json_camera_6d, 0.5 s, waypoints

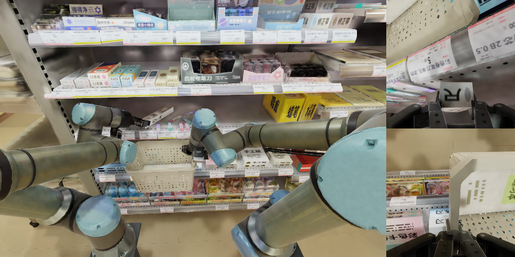R 4 132 852, -12 53 84, -99 -7 -9, 4. L -236 -33 880, 45 5 89, -84 -30 45, 37. Camera 1316, -1 -83 -56
{"right": {"position": [0.004, 0.132, 0.852], "rotation": [-0.011, 0.844, -0.536, -0.993, -0.073, -0.094], "gripper": 0.004}, "left": {"position": [-0.236, -0.033, 0.880], "rotation": [-0.286, 0.954, 0.091, -0.844, -0.296, 0.447], "gripper": 0.037}}

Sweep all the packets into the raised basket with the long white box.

{"right": {"position": [0.007, 0.130, 0.851], "rotation": [-0.014, 0.846, -0.532, -0.993, -0.075, -0.093], "gripper": 0.000}, "left": {"position": [-0.227, -0.027, 0.884], "rotation": [-0.286, 0.954, 0.090, -0.845, -0.296, 0.446], "gripper": 0.000}}
